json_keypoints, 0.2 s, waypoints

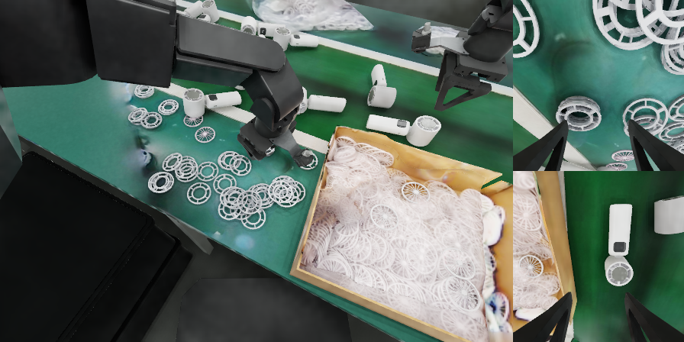R 564 -336 159, 0 -1 -100, 92 -39 0, 54. L 528 12 39, 14 14 -98, -71 70 0, 61. Base. Camera 217 26 467, 50 0 -86, 0 -100 0
{"right": {"points": [564.2, -335.1, 279.0, 529.7, -321.3, 159.0, 597.9, -350.5, 159.0]}, "left": {"points": [511.3, -4.5, 157.0, 498.7, 40.8, 39.3, 556.5, -16.4, 39.2]}, "base": [0.0, 0.0, 0.000]}

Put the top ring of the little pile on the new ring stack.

{"right": {"points": [564.4, -334.9, 279.0, 529.6, -321.1, 159.0, 598.4, -350.4, 159.0]}, "left": {"points": [502.6, 9.2, 162.3, 483.0, 52.1, 44.4, 549.5, 1.9, 44.5]}}
